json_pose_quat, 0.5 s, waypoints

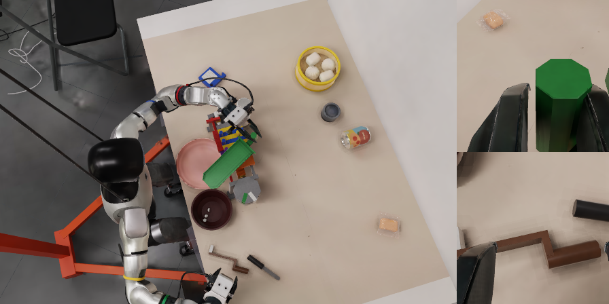R 224 -331 140, 51 59 -63, 75 -66 -1, 50. L 403 37 271, 53 -79 -31, -85 -48 -21, 18. Camera 224 -340 1413, 7 29 -95, 97 -24 0
{"right": {"position": [0.224, -0.331, 0.140], "rotation": [0.180, -0.823, -0.372, -0.389], "gripper": 0.050}, "left": {"position": [0.403, 0.037, 0.271], "rotation": [0.221, 0.666, -0.458, 0.547], "gripper": 0.018}}

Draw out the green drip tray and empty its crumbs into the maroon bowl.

{"right": {"position": [0.224, -0.331, 0.139], "rotation": [0.180, -0.826, -0.371, -0.385]}, "left": {"position": [0.353, 0.173, 0.271], "rotation": [0.257, 0.722, -0.291, 0.573], "gripper": 0.000}}
